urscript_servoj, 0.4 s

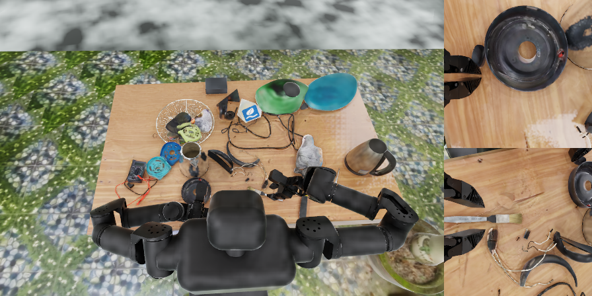R joints -58 -89 76 -143 -57 50 16, 293 -223 73, 18 40 -90, 91 -41 0, 38. L joints -43 61 -85 -144 117 18 83, 220 123 17, 24 -5 -97, -21 -98 -1, 4. Camera -88 49 1253, 48 -3 -88, -5 -100 1
servoj([-1.0121, -1.5479, 1.3234, -2.4998, -0.9978, 0.8775, 0.2817]) # right
rq_move(152) # right
servoj([-0.7440, 1.0559, -1.4757, -2.5112, 2.0487, 0.3109, 1.4554]) # left
rq_move(245) # left

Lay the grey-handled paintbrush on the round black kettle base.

servoj([-1.0156, -1.5019, 1.3201, -2.4909, -1.0203, 0.9191, 0.2464]) # right
rq_move(150) # right
servoj([-0.7837, 1.0662, -1.4845, -2.5386, 2.0859, 0.3034, 1.4717]) # left
rq_move(247) # left
